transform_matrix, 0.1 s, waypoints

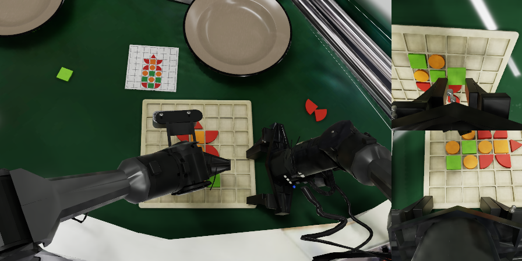R 249 -124 21, -5 51 -86, 99 11 0, 76. L 242 14 42, 30 3 -95, -18 98 -2, 24. Camera -7 -1 865, 37 0 -93, 12 -99 5
right matrix: -0.095 0.994 -0.053 0.249 0.855 0.108 0.507 -0.124 0.510 0.003 -0.860 0.021; gripper: 0.076
left matrix: -0.937 -0.183 0.297 0.242 -0.181 0.983 0.035 0.014 -0.298 -0.021 -0.954 0.042; gripper: 0.024

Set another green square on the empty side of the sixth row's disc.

right matrix: -0.076 0.993 -0.088 0.240 0.869 0.109 0.483 -0.128 0.489 -0.040 -0.871 0.006
left matrix: -0.935 -0.169 0.312 0.244 -0.161 0.986 0.051 0.016 -0.316 -0.002 -0.949 0.036; gripper: 0.012
